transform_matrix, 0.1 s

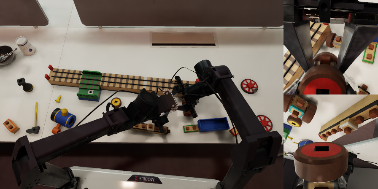R 320 -79 173, -19 72 -67, -86 -45 -25, 31. L 303 -56 189, 51 -60 -62, -85 -48 -22, 52. Camera 15 5 878, 43 4 -90, 8 -100 0
right matrix: 0.480 -0.857 -0.188 0.320 -0.524 -0.452 0.722 -0.079 -0.703 -0.248 -0.666 0.173; gripper: 0.031
left matrix: 0.166 -0.846 0.507 0.303 -0.639 -0.484 -0.597 -0.056 0.751 -0.225 -0.621 0.189; gripper: 0.052

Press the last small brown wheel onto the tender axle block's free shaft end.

right matrix: 0.476 -0.859 -0.188 0.320 -0.525 -0.449 0.723 -0.080 -0.706 -0.246 -0.665 0.173; gripper: 0.000
left matrix: 0.167 -0.845 0.508 0.304 -0.641 -0.484 -0.596 -0.056 0.749 -0.225 -0.622 0.189; gripper: 0.064
